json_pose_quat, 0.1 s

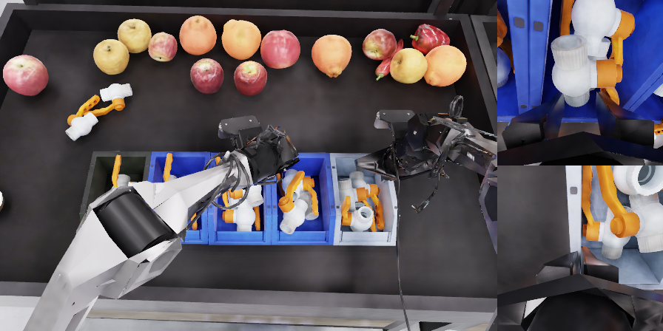R 394 -282 74, 16 0 -99, 0 100 0, 3. L 393 4 85, 31 21 -93, -27 96 13, 37. Camera -3 1 845, 48 0 -88, 0 -100 1
{"right": {"position": [0.394, -0.282, 0.074], "rotation": [0.081, 0.002, 0.997, 0.000], "gripper": 0.003}, "left": {"position": [0.393, 0.004, 0.085], "rotation": [0.172, -0.122, 0.974, 0.086], "gripper": 0.037}}

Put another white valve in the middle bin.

{"right": {"position": [0.392, -0.283, 0.073], "rotation": [0.075, -0.006, 0.997, -0.003], "gripper": 0.000}, "left": {"position": [0.392, 0.010, 0.086], "rotation": [0.178, -0.119, 0.971, 0.106], "gripper": 0.043}}
